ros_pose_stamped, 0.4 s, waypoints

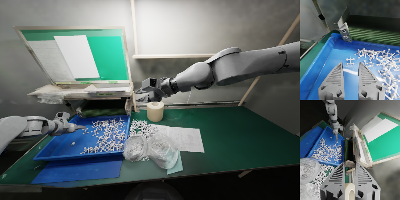R 487 98 401, 50 71 -50, 71 0 71, 40. L 499 590 106, 60 16 -79, 26 -97 0, 64. Base. Camera 52 25 653, 85 0 -53, -1 -100 -1
right_pose: {position: {x: 0.4875, y: 0.0983, z: 0.4013}, orientation: {x: -0.499, y: -0.708, z: -0.499, w: 0.002}}
right_gripper: {position: 0.0402}
left_pose: {position: {x: 0.4991, y: 0.5901, z: 0.1061}, orientation: {x: -0.937, y: -0.123, z: -0.324, w: 0.042}}
left_gripper: {position: 0.0636}
base: {forward: 0.0000, left: 0.0000, turn_left: 0.000}

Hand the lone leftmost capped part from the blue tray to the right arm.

right_pose: {position: {x: 0.4872, y: 0.0984, z: 0.4016}, orientation: {x: -0.498, y: -0.709, z: -0.500, w: 0.002}}
right_gripper: {position: 0.0411}
left_pose: {position: {x: 0.5122, y: 0.5878, z: 0.0864}, orientation: {x: -0.934, y: -0.137, z: -0.328, w: 0.044}}
left_gripper: {position: 0.0645}
